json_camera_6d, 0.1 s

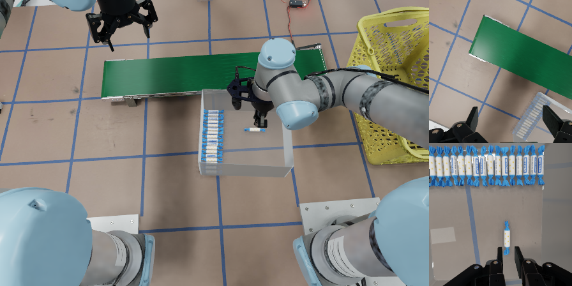R 136 -74 910, 0 39 92, 4 -92 39, 21. L -206 -245 708, -4 41 91, 88 -42 23, 89. Camera 897, -1 -39 -92
{"right": {"position": [0.136, -0.074, 0.910], "rotation": [-0.999, -0.035, 0.018, 0.040, -0.920, 0.390], "gripper": 0.021}, "left": {"position": [-0.206, -0.245, 0.708], "rotation": [-0.480, -0.809, 0.340, 0.876, -0.425, 0.227], "gripper": 0.089}}

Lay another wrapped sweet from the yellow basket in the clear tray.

{"right": {"position": [0.137, -0.086, 0.828], "rotation": [-0.999, -0.036, 0.018, 0.040, -0.920, 0.390], "gripper": 0.021}, "left": {"position": [-0.206, -0.245, 0.708], "rotation": [-0.480, -0.809, 0.340, 0.876, -0.425, 0.227], "gripper": 0.089}}
